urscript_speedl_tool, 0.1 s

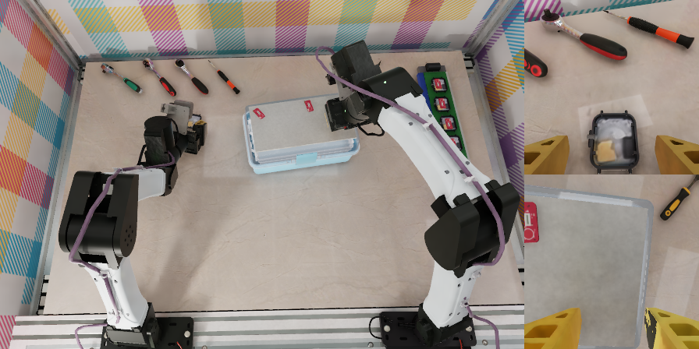R 174 737 423, -2 93 37, 97 -8 24, 41. L -209 867 482, 19 49 85, 98 1 -22, 55. Camera 902, -2 93 36, 100 2 0

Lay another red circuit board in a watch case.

speedl(in_tool([0.054, -0.092, 0.104, 0.04, -0.05, -0.06]), a=5) # right
rq_move(145) # right
speedl(in_tool([-0.029, 0.005, 0.039, -0.07, -0.07, 0.02]), a=5) # left
rq_move(101) # left
